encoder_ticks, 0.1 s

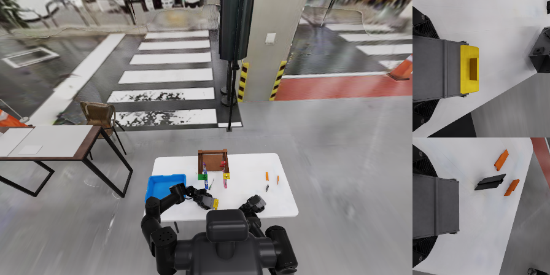R joints 9 -16 23 -98 -47 -5 -78, 372 -337 39, 40 -68 -61, -86 -51 0, 72. L joints -52 36 -89 -66 23 -11 -49, 383 42 23, -18 -69 -71, -96 27 -1, 72. Camera -84 47 1376, 65 1 -76, -2 -100 -3
2150,1869,2308,937,1518,1994,1163,72,1460,2453,1034,1292,2315,1924,1487,72

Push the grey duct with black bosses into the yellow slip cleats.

2164,1842,2310,870,1505,2032,1145,32,1460,2453,1034,1292,2315,1924,1487,32
